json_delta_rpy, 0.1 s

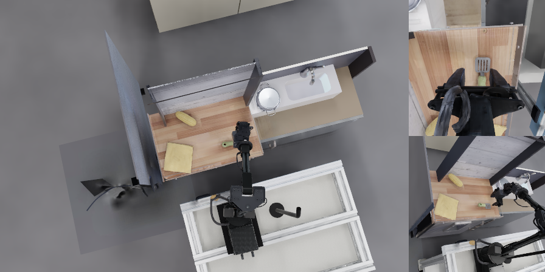R 273 -80 66, 1 -2 -100, -100 2 -1, 45. Camera 107 96 1502, 14 -3 -99, -23 -97 0

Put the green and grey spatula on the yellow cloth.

{"arm": {"position": {"x": 0.0, "y": -0.5, "z": -0.5}, "grip": 0.79}}
